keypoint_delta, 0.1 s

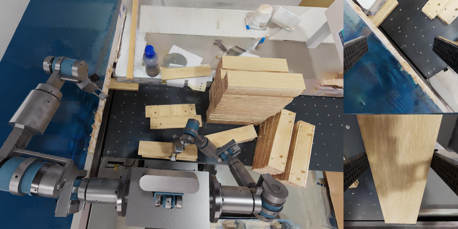R 4 1128 178, -21 98 2, -7 0 -100, 89. L -349 785 423, 1 96 29, 68 21 -70, 93. Camera 1241, 1 94 35, 100 -1 0

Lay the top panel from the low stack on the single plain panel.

R507567499501500488500500515 L500500500500500500500500500
